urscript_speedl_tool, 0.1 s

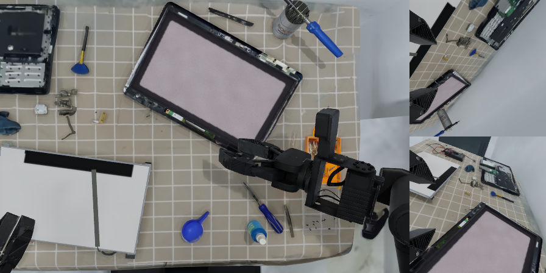R 99 712 -18, -77 58 27, 64 72 27, 67. L -313 691 -150, 31 38 87, 71 -70 5, 67. Camera 870, 6 100 1, 100 -6 0

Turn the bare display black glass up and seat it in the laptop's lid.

speedl(in_tool([-0.029, -0.021, 0.045, 0.13, -0.13, 0.12]), a=5) # right
rq_move(110) # right
speedl(in_tool([-0.019, -0.014, -0.017, -0.03, 0.05, -0.24]), a=5) # left
rq_move(110) # left
